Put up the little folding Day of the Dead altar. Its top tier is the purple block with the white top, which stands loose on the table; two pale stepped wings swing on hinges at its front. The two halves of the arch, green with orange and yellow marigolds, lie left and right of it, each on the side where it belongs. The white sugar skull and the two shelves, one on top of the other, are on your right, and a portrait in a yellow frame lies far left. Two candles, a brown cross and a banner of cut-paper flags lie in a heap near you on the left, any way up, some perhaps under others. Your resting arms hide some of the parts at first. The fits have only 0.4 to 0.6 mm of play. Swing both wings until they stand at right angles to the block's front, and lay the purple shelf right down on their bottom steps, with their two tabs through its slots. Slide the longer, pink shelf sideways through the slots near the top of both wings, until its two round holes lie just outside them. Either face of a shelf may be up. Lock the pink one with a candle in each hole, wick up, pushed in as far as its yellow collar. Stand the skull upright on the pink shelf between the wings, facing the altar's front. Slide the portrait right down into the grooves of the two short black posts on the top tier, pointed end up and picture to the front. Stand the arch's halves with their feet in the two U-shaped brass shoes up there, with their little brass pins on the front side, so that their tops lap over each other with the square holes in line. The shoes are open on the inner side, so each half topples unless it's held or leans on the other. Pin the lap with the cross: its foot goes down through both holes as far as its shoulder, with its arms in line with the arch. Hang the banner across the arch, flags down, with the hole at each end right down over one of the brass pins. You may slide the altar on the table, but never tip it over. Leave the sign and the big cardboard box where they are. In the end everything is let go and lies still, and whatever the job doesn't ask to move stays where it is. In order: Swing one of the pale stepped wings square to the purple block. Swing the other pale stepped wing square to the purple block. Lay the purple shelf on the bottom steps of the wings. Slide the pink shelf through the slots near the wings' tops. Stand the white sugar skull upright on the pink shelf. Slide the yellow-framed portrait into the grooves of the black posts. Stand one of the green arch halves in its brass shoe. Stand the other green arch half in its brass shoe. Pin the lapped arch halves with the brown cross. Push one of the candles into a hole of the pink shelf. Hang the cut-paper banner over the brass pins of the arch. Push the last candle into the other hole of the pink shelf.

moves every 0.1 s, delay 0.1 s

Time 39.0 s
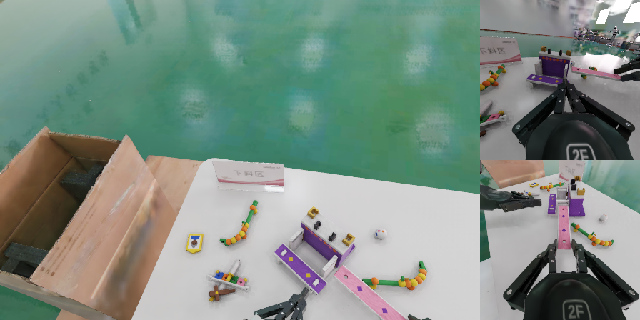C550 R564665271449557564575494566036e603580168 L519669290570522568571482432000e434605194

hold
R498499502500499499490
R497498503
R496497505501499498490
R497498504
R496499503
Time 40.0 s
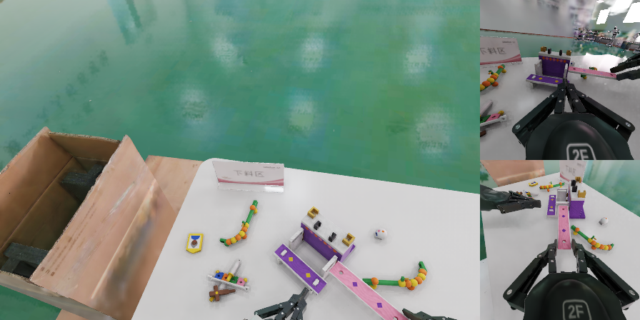C550 R562665273450558564575492566036e604580168 L519669290570522568571482432000e434605194

R496498504
R496499503
R497499503
R497498503
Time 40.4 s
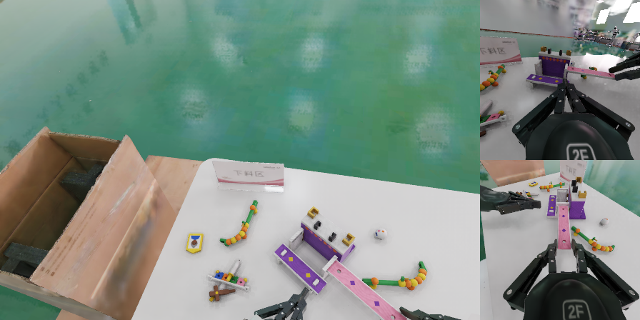C550 R562665274450559564574492566036e603580169 L519669290570522568571482432000e434605194

R497497502
R497497502
R497497502
R497497502
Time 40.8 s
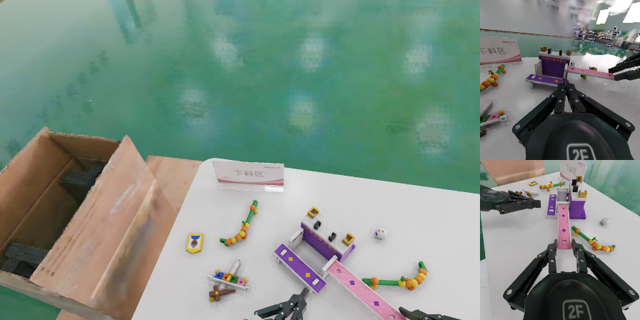C550 R561666274450559563574492566036e603580169 L519669290570522568571482432000e434605194

R498498502
hold
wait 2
R502500498
R503500497
